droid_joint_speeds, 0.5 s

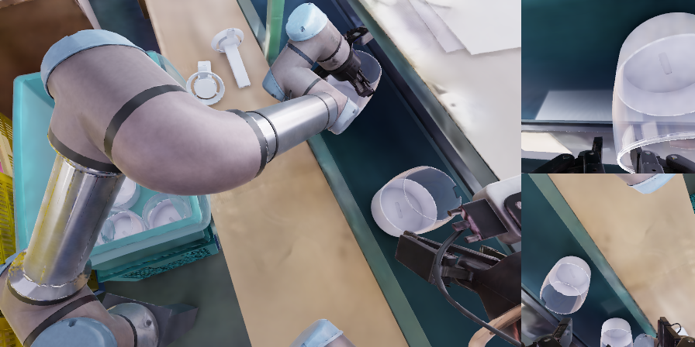R joints 60 -146 115 -84 -77 -28, 256 -193 415, 48 -1 -88, -2 100 -2, 88. L joints 59 -44 75 -161 -118 22, 746 -181 157, 24 -71 -66, 91 40 -10, 32. Camera 150 31 740, 41 3 -91, 22 -97 6

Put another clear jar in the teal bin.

[0.00, 0.00, 0.00, 0.00, 0.00, 0.00, 0.00, 0.00, 0.00, 0.00, 0.00, 0.00, 0.00, 1.00]
